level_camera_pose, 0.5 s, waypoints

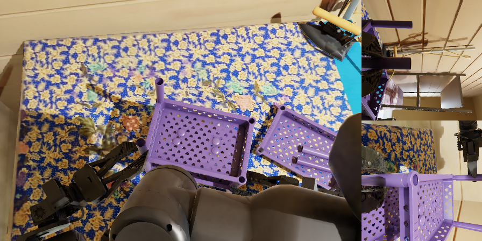R 153 915 160, -91 33 25, 27 0 96, 18. L -79 775 214, 82 -8 57, 57 0 -82, 18. Camera 1030, 1 94 35, 100 -1 0
R538729290409533525527500596018 L480694304582492557557500418018

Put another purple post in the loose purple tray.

R538729290409534524526500597000 L480687304582492557557500418000
